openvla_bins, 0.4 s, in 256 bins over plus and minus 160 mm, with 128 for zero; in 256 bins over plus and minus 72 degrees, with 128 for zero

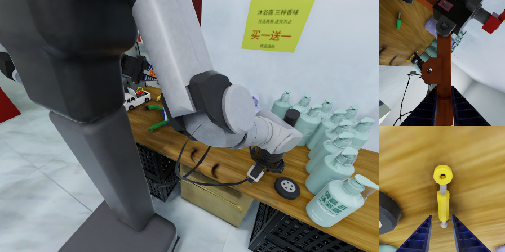R 304 174 680, 18 62 76, -69 -46 55, 33. L -137 -220 732, 94 33 9, 34 -94 -7, 22. Camera 585, 1 -77 -64

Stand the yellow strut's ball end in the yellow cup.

128 128 128 128 128 128 0 128 128 128 128 128 128 46
